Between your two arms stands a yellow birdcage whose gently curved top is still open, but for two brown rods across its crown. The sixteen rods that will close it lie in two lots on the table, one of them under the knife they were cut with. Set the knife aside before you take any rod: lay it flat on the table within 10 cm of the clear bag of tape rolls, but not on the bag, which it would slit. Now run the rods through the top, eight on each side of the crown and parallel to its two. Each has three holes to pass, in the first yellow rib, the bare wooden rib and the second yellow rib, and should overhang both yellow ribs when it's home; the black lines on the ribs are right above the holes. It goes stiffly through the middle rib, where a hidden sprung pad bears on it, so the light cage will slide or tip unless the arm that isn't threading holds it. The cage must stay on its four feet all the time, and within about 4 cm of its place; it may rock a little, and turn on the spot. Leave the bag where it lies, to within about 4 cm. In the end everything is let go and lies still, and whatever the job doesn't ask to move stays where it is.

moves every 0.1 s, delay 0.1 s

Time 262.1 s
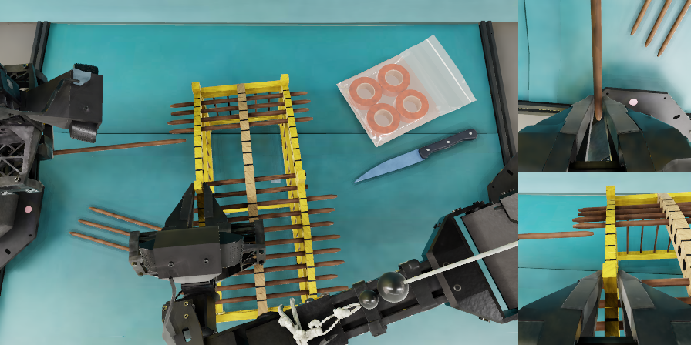C573 R482632285489531595599504510009 L430638298499600499510499401005

R501513500
R501513500
R501513500
R501514500
R501514499
R501514500
R501513500
R501514500
R501514500
R501514500 L502499501
R501514500499500497491 L504499501
R501513500 L505500501
R501514500 L506500501
R501514500 L507500501
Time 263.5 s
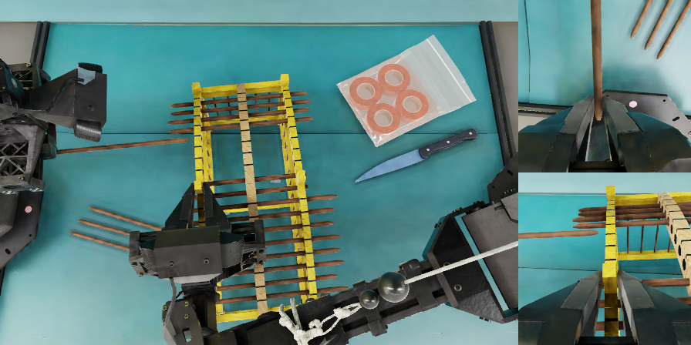C573 R482632285489531595599504510009 L431638298499600499510499401005

R501514500 L507500501
R501513499 L507499500
R501513499 L507500501
R501514500499500497491 L506500501
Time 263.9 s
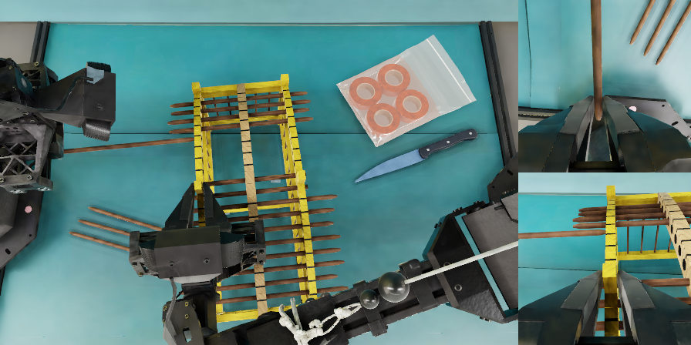C573 R482632285489531595599504510009 L434638299499600499510499401005

R501514500 L506500500
R502514500499500497491 L504500500
R501514500499500497491 L502500500
R501513501
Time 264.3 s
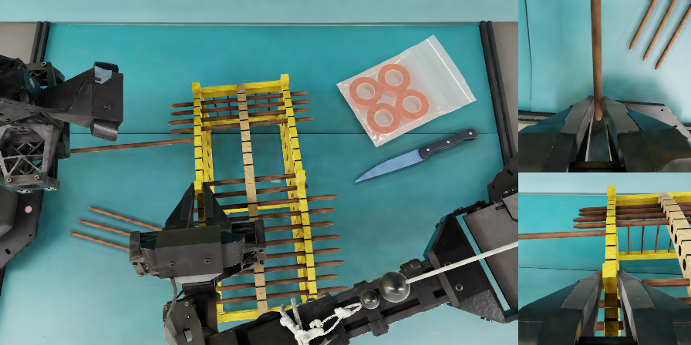C573 R482632285489531594599504511009 L435638299499600499510499401005

R501514500499500497491
R501513500499500497491
R501514501499501497491
R501514500499500497491
R501514500499500497491
R501514500499501497491
R501513500499501497491
R501514500499500497491
R501514500499500497491
R501514500499501497491
R501514500499501497491 L506500501
R502514501499501497491 L513499501
R501513500499500497491 L520500502
R501514500499501497491 L525499503
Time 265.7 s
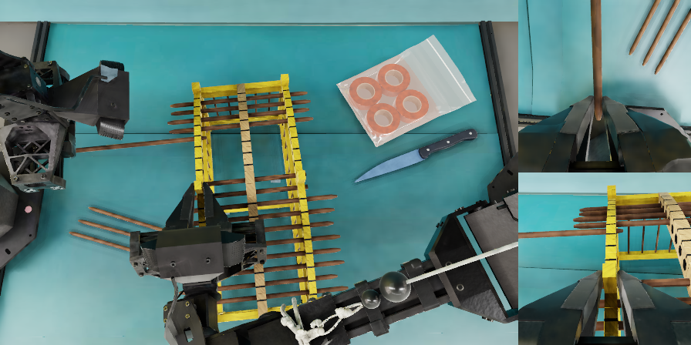C573 R482632285488531594599504511009 L438638299499600499510499401005

R501514500499500497491 L526499503
R501514500499501497491 L526500503
R501514500499500497491 L520500502
R502514501499501497491 L515500501
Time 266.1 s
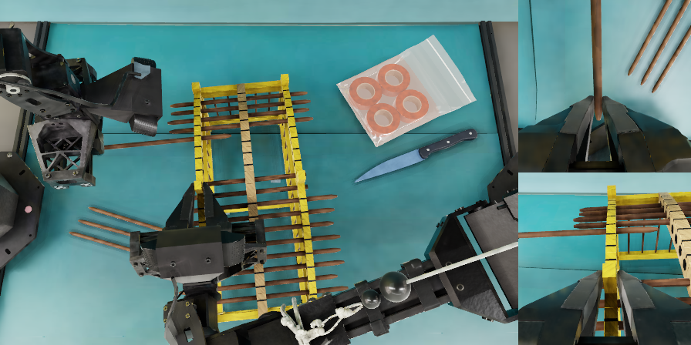C573 R482632285488531594599504511009 L447638300499600499510499401005

R501514499499501497491 L511500501
R501514500499501497491 L511500501
R501514500499500497491 L510500501
R501514500499500497491 L508500501
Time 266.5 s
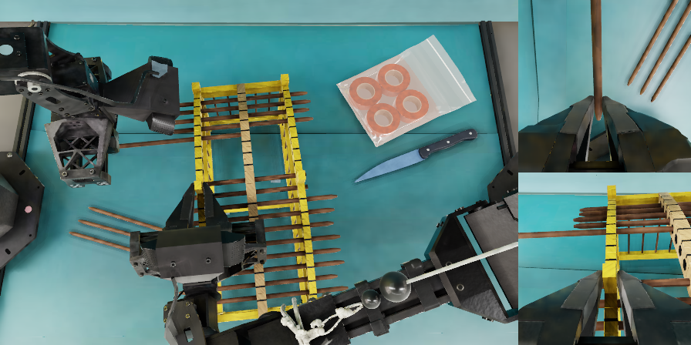C573 R482632285488531594599504511009 L451638300499600499510499401005

R501514500499501497491 L504501500
R501514500499501497491 L503500500
R501514500499501497491 L502499500
R501514500499500497491 L502499500
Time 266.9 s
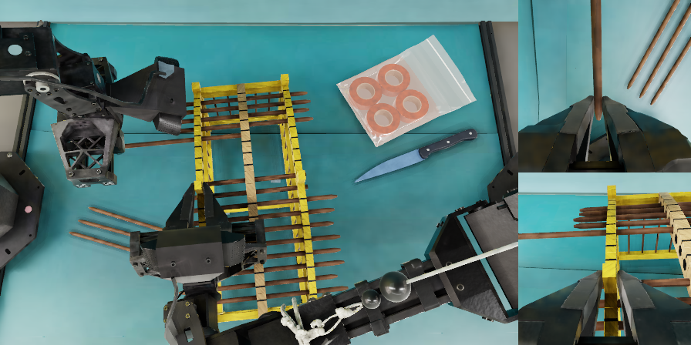C573 R482632285488531594599504511009 L452638300499600499510499401005

R501514500499500497491
R501515500499501496491
R502514501499501496491
R501514501499501497491
R501515500499500497491
R501514501499501496491
R501513501499501497491
R502514501499501496491
R501514500499501497491
R501515500499501497491
R501514500499501497491
R501514500499500496491
R501514500499501497491
R501513501499501497491
R501514500499500497491
R501514500499501497491
R501514501499501497491
R501514500499500497491
R501514500499500497491
R502514500499501496491
R501514501499501496491
R501514500499501496491
R501515500499501497491
R501514500499501497491
R501514500499500497491
R501514500499501497491 L506500501
R501513500499501497491 L513500502500500499497
R501514501499501496491 L520501502
R501514500499500496491 L524501502
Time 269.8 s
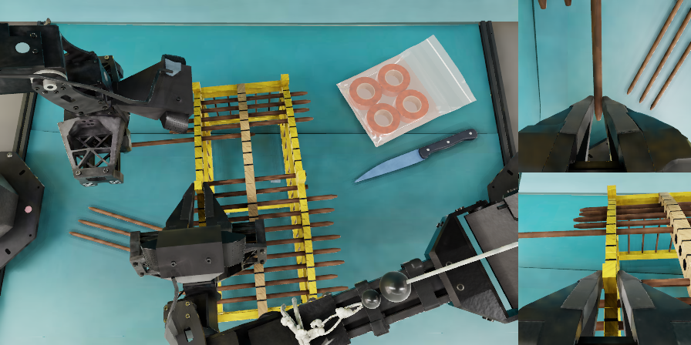C573 R482632285488531594599504511009 L455638301500600499510499400005

R501514500499500497491 L525502502
R501514500499500497491 L524501502
R501514500499500497491 L519501502
R501513500499501497491 L514501501
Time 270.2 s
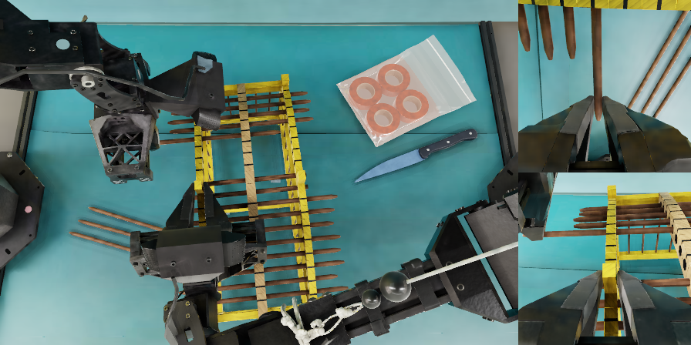C573 R482632285488531594599504511009 L464638301501600499510499400004

R501514500499501497491 L511501501
R501514500499501497491 L509501501
R501514501499501496491 L507501500
R501514500499500497491 L506501500
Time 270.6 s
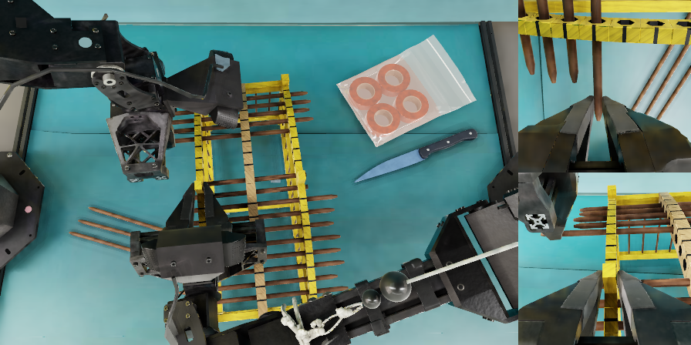C573 R482632285488531594599504511009 L468638302501600499510499400004

R501514501499501496491 L504501500
R501515500499501496491
R501514500499501497491
R500514500499500497491
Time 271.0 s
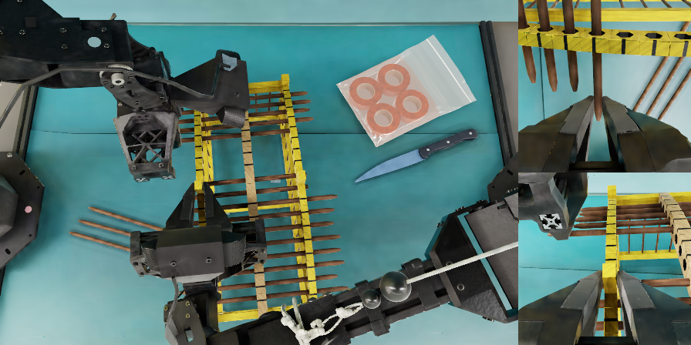C573 R482632285488531594599504511009 L469638302500600499510499401004

R501515500499500496491
R501514500499501497491
R501515500499501496491
R501514500499501497491
R501515500499500496491
R500514500499500497491
R501514499499500497491
R501514500499501496491
R501514500499501496491
R501514500499501497491
R501514500499500497491
R501514500499500497491 L506500500
R501514500499501496491 L513500501
R501514500499501497491 L517500501
R501515500499500497491 L518499501
R501514501499500497491 L512500501
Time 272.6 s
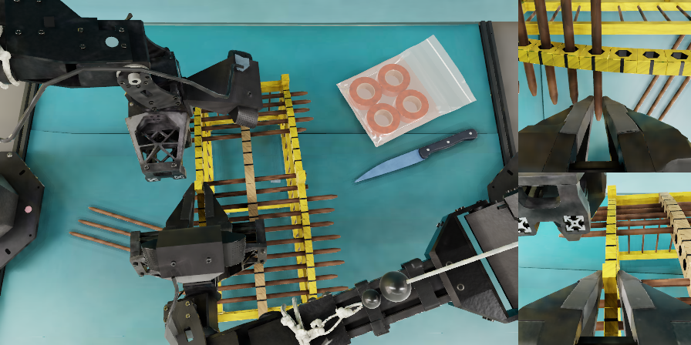C573 R482632285488531594599504511009 L473638302499600499510499401004

R501514500500501497491 L507499501
R501513500499501496491 L503500501500501499514
R501514500499501497491 L502499500500501499508
R501514500499500496491
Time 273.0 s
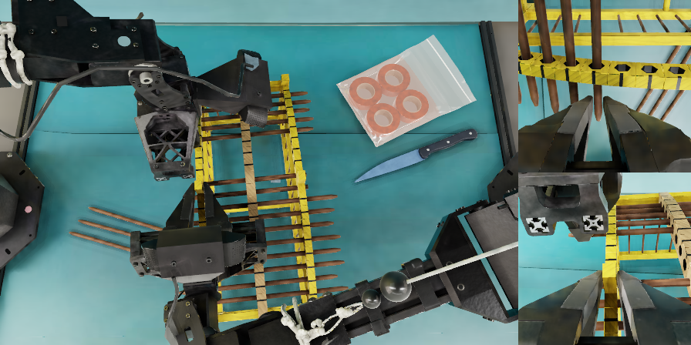C573 R482632285488531594599504511009 L474638302499600499510499401010

R501514500499500496491
R501514500499501497491 L494494500
R501515500499501496491 L488489500
R501514500499501497491 L468490497
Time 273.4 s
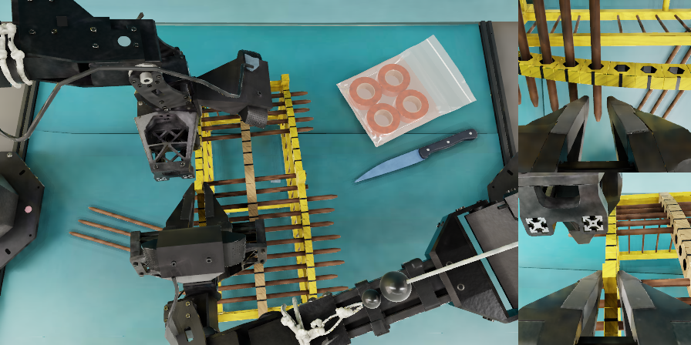C573 R482632285488531594599504511009 L474638302499600499510499400012

R501514500499500497491 L449494494
R501514500499500496491 L440513488500506499500
R501514500499501496491 L440529482501513499500
R501514499499501496491 L443543478501517499500
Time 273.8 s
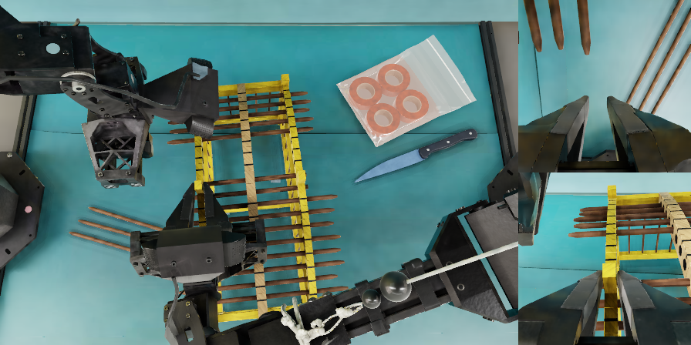C573 R482632285488531594599504511009 L459639299501600499504499400012

R501514500499501497491 L446549474501520499500
R501514501499500497491 L450549475501520500505
R501514500499500496491 L453549477501519500505
R501514500499501497491 L464544483501513501500
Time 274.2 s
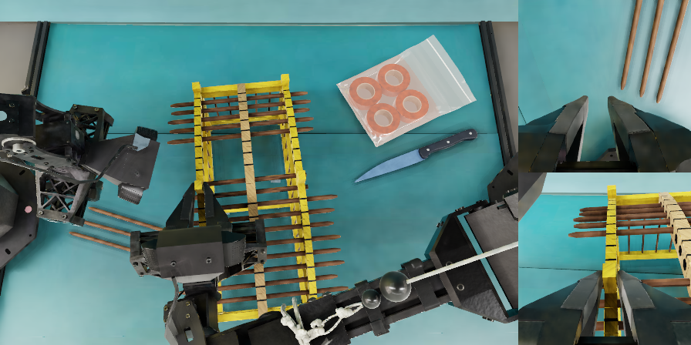C573 R482632285488531594599504511009 L442654291503600500481500402015

R501514500499501497491 L474541489501509501500
R501514500499501496491 L482539494500505501500
R500515500499500496491 L486540496
R501515500499500496491 L489533498
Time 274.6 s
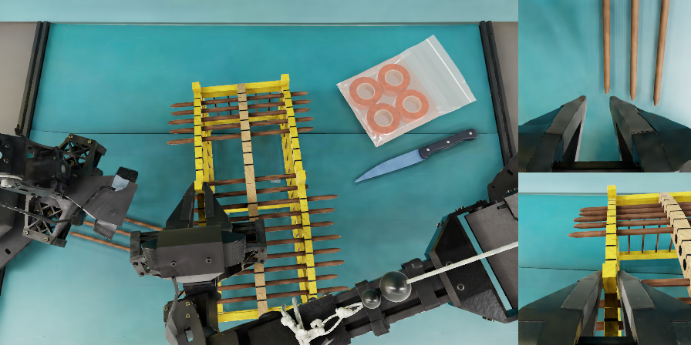C573 R482632285488531594599504511009 L435667287505600500470502405016

R501515500499500496491 L491526498
R501514500499501497491 L491516499500500503500
R501514500499501496491 L491510499500500503500
R501514501499501496491 L491507499500500503500
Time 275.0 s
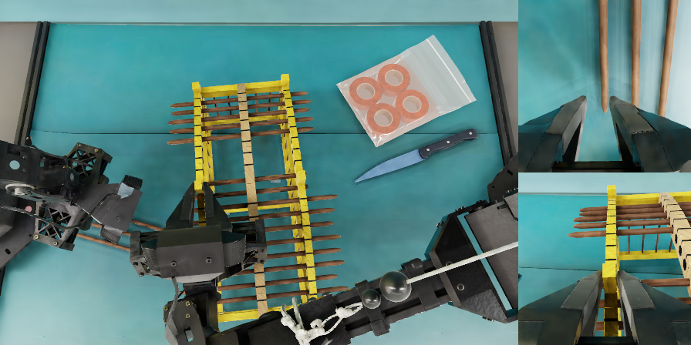C573 R482632285488531594599504511009 L435673287505600500470502405016

R501514500499500497491 L491506499500500503500
R501515500499500496491 L491505500500500503500
R501514501499501496491 L490506499500500504500
R501514500499501496491 L493504499
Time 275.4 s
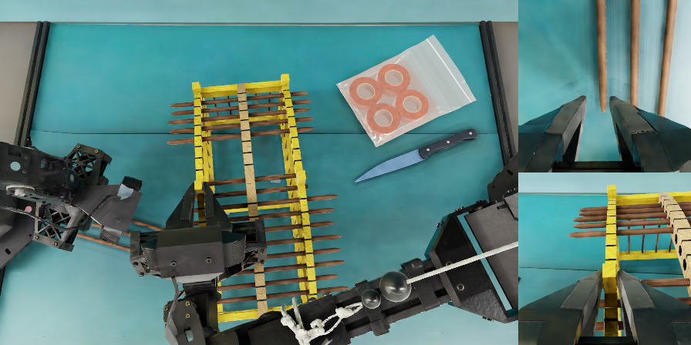C573 R482632285488531594599504511009 L434674287504600500470501405016

R501514500499500496491 L495502500
R501514501499501496491 L498501500
R501514500499500497491
R501514500499500496491
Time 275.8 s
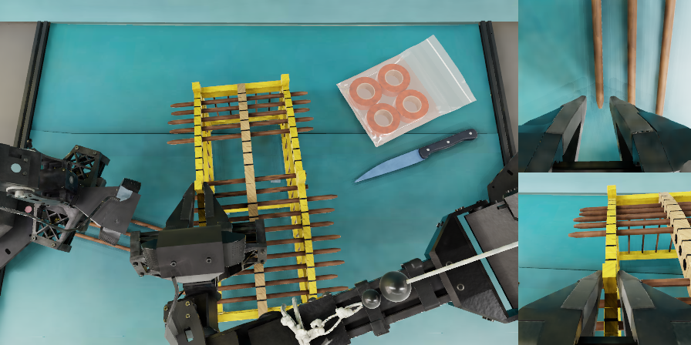C573 R482632285488531594599504511009 L433674287502600500470501405016

R501514501499501496491
R501515500499501496491
R501513500499500497491
R501514500499500497491
R501514500499501497491 L500504500
R501514500499501496491 L500509499500500502500
R501513500499500497491 L501508499
R501514500499500497491 L502506499
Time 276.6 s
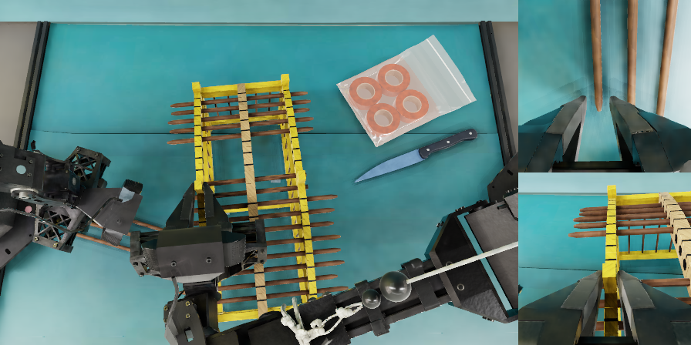C573 R482632285488531594599504511009 L432676286500600500470500405016

R501514500499500496491 L503503499500500500500
R501514500499501496491 L502502499
R501514500499501497491 L502501500500500500496
R501514501499501496491 L502500500
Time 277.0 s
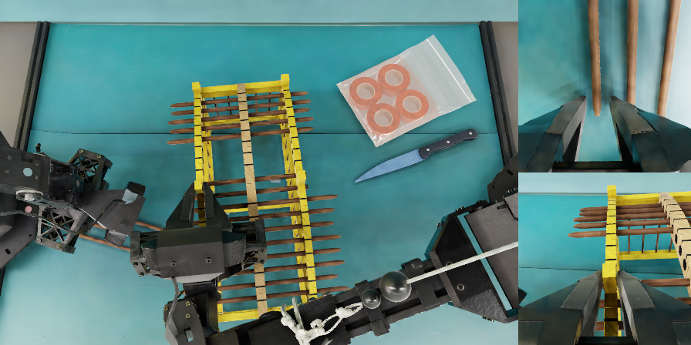C573 R482632285488531594599504511009 L432678286499600500470500405016

R501514500499500497491 L503500500
R500513500499500497491 L503500500
R501514500499501496491 L502500500
R501514500499501496491 L503499499
R501514500499500497491 L503499499500500499487
